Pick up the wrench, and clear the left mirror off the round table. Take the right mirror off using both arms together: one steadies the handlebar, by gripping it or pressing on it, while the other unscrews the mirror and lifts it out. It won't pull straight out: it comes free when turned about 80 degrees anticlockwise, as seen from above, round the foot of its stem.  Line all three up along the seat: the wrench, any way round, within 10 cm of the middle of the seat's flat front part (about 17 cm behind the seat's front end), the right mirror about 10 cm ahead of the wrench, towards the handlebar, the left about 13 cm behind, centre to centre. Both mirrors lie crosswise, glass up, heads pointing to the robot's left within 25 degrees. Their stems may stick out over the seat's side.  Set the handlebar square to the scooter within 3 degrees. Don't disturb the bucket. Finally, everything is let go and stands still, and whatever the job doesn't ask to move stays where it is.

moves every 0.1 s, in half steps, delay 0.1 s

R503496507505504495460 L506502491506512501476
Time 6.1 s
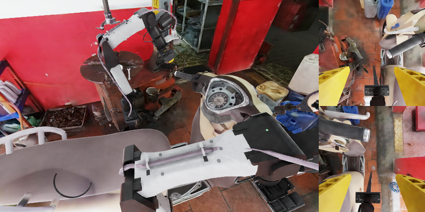C545 R569604291543589515533500406094 L509602457545588514531499405094

R505492515508510489460 L514504482510524502476
R507482528518518481478 L519504477516534503489
R503468537523526474495 L521502474520540502500
R501462539528532471500 L521502474520540502500
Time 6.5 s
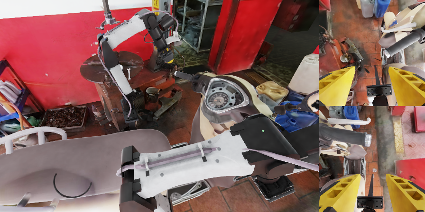C545 R571603295551584518528504404051 L512603454545588512520504402071

R501464539530534471500 L519502475522542502500
R501468535532538473500 L519500475522542500500
R504470531531540475500 L519502475522542500500
R505470527532540473500 L519500475522542500500
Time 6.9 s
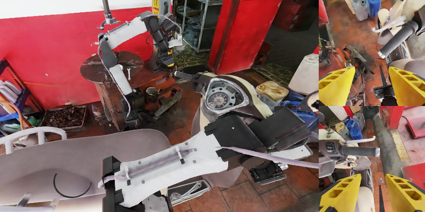C545 R573598304567571523517515403051 L515605450546588511499512401071

R507470526532542473500 L519498473522542500500
R506470523532542473500 L519498473522544500500
R508468520532544473500 L519500473522544502500
R509466516530544471500 L521502476522544502500
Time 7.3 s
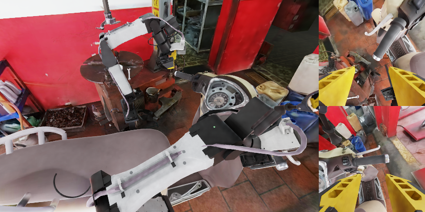C545 R574595312580556522506529404051 L518605445547588509479521405071

R510466514530546471500 L523504474522544502500
R508464512530546471500 L523506474520542502500
R508464510532546470500 L523508474520542502500
R512466510530546469500 L525512478520540502500
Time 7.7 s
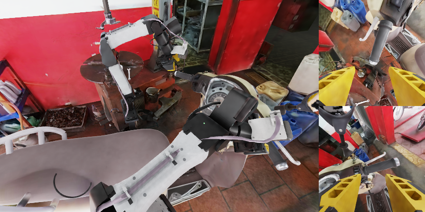C545 R576589319591539516497544410051 L521606441548588507460529413071

R512472510530546471500 L526516481518536501500
R514476513528544473500 L527524485516530503500
R512476512528544473500 L529532487512526502500
R510476512526544472500 L530540492508518502500
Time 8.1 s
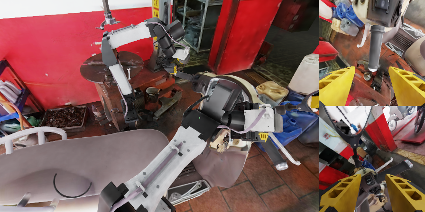C545 R579584326597522505491560420051 L525609439548587506447535423071

R506480509523540474500 L529544495506512501500
R502490498516532483500 L521534496504508503500
R499494494510528490500 L517528497504506503500
R499490496508522489500 L519524497502506500500
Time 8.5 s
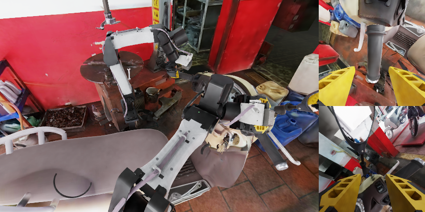C545 R580582329599511494488569429051 L528615439547588506444535425071

R500488502510518490500 L517524497502506498500
R498490502508516491500 L515522495
R498492502505514493500 L513518494
R498492500503510494500 L511510496
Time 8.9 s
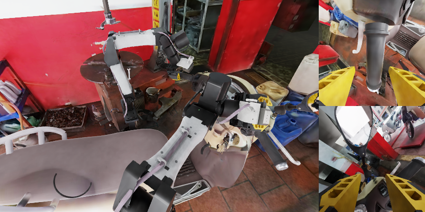C545 R581580330599506486486574434051 L530619439548588506444536425071

R498492502503510494500 L507506495
R498490508505510493500 L507504495
R498494510503510493500 L507502495
R499496506501510496500 L507502495
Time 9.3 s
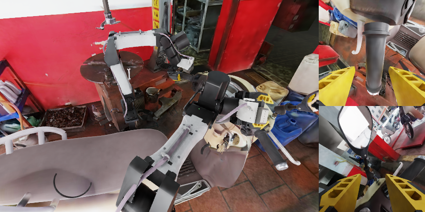C545 R581579331598502483488578439051 L531619439548588506444536425071

R497496504498508498500 L507502495
R498496502498506498500 L507502495
R496494501 L505502497
R496496499
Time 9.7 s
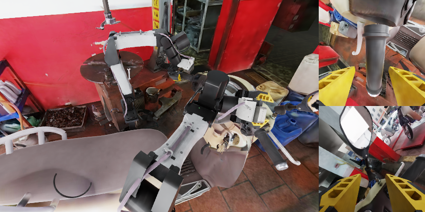C545 R581579332598501480487579440051 L531620438548588506443536426071

hold
R496498501
R496498501
R497500504
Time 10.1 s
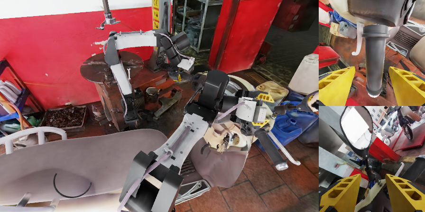C545 R581579331598501480487578439050 L531620438548588506443537427071

R498500502
hold
hold
L499502496500500500460
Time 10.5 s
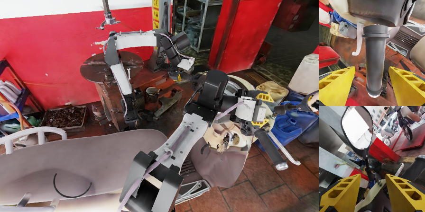C545 R581578331598500479487578439050 L531620438548587506443537427071

L495504495500500500460
L495502495500500500460
L498496502500498498468
L497496504500498498469
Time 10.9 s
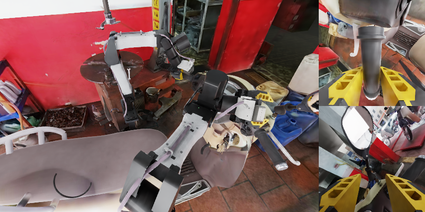C545 R581578332598500479487578439050 L531621437547588505441536427032

L497496504500496498469
R521502498 L506490509502502498490
R539504497 L517484516504506501490
R552504496 L526478521508512502490
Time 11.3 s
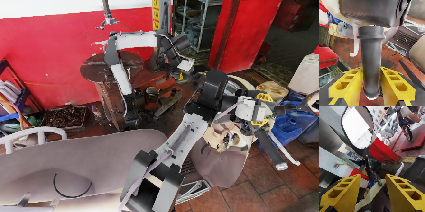C545 R583580332598501478485577438050 L531621437547588505441535427032

R556496494 L536474523510518500490
R539484497505496497500 L529478518509514498490
R535474499507496495500 L531478518507516497490
R531470496507496495500 L533476519509516498490
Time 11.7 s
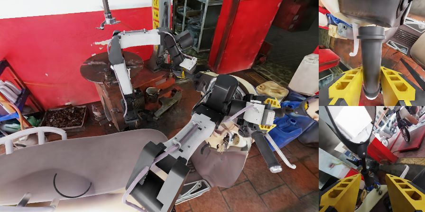C545 R589583331597502477483575436050 L534619439545589505437536431032

R527470495507496495500 L531476518507516497490
R525474497507496495500 L522482512505512497490
R525474497507496495500 L517486509503508496490
R527476495507496495500 L513488507503508496490
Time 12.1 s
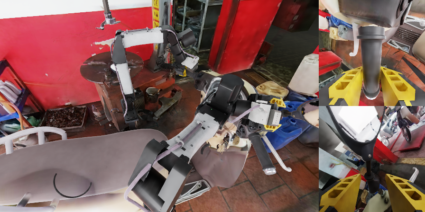C545 R593583330597502478484575436050 L537618441545589505434537434032

R525474495507496495500 L513488507503506496490
R525472495507496495500 L513488507503506496490
R525472495507498495500 L513486507503506496490
R521472496507498495500 L513488507503506496490
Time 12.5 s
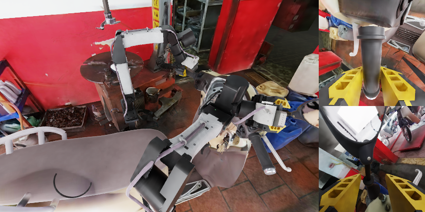C545 R596583330597502478484576436050 L537618441545589505434537434032

R515474497507498495500 L513488507503506496490
R509474498507498495500 L513488507503506496490
R507474495507498495500 L513488507503506496490
R507474495507498495500 L513488507503506496490
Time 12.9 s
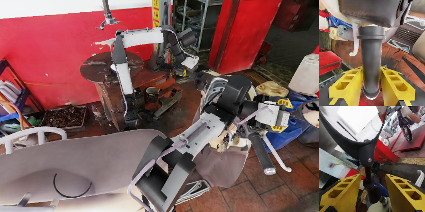C545 R597583330598502478484575436050 L537618441545589505434537435032

R507474495507498495500 L511488506503506496490
R507474495507498495500 L509490504501504496490
R507474495507498495500 L506492503
R505480497505498497500 L506492503
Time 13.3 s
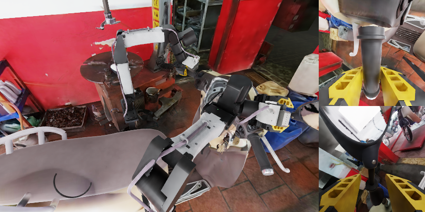C545 R597581330598502478485576437050 L538617441545589505433537436032

R502488498 L506492503
R502492498 L506492503
R503490496 L506492503
R503490496 L506492503
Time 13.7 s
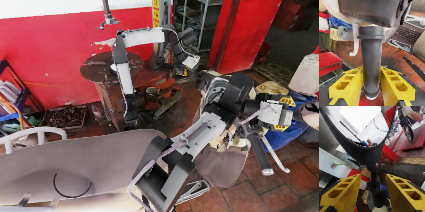C545 R598581330598502479485577437050 L538617441545589504433537436032

R500492498 L504492501
R500494500 L504492501
R500494498 L504494501
R500494498 L504494503
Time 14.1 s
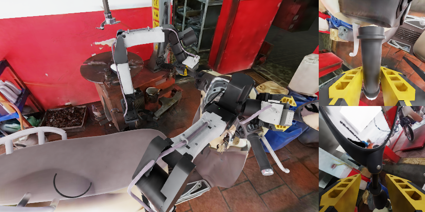C545 R598580330598501479486577438050 L538617441545589504432537436032

R500494498 L504494501
R500496498 L504494501
R500496498 L502494500
R500496498 L504494501
R500496498 L502494500
R500496498 L504494501
R498496500 L502494500
L504494501
L504494501
L502494500
R498500498502502498480 L502496500
R497502495502502498480 L500500500
R497502495502502498461
R496502497502500498469
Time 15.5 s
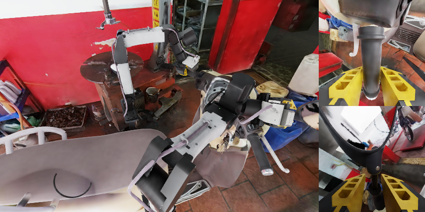C545 R598580328597502477484577438010 L538617441545589504432537436032

R497502504502498500491
R497500507507496497491
R497500507507496497491
R497500506507496497491
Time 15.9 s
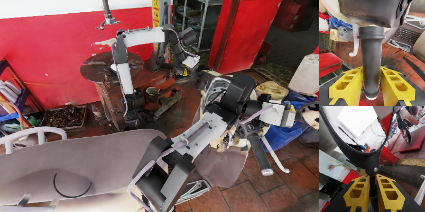C545 R598580328597502476483575437010 L538617441545589504432537436032

R497500506507496497491
R503500507509480498491
R509500506511464496491
R512502510513450494491
R514502513515444495491
R514502513515442495491
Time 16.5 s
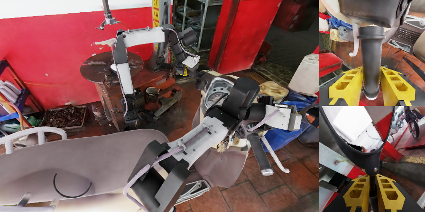C545 R600581328600502493494577436010 L538617441545589504432537436032

R513502515517442495491
R513502517517442495491
R513502517517442495491
R513502519517442497491
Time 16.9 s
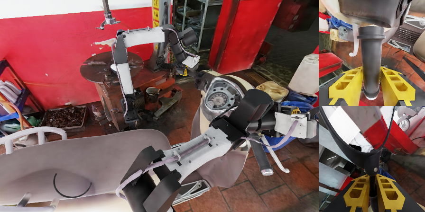C545 R602581329598501518511578439010 L538617441545589504432537436032

R511502518517444497491
R511502518519446497491
R509502518518446499491
R509500518516446499491
